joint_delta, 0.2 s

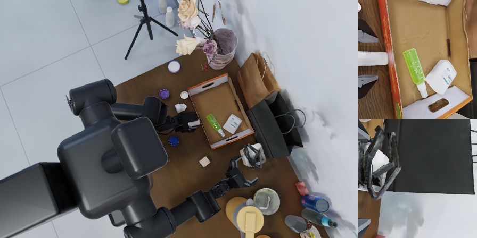R joints 21 -9 1 -107 -8 9 5, 456 -232 163, 95 14 -26, 14 -99 0, 107. L joints 20 16 -28 -120 28 51 33, 312 75 58, 61 -13 -78, -21 -98 0, 55. Camera 183 -98 1488, 5 15 -99, 90 -43 -2

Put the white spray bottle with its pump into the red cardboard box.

R500500500500500500500499 L500501498502502499500501
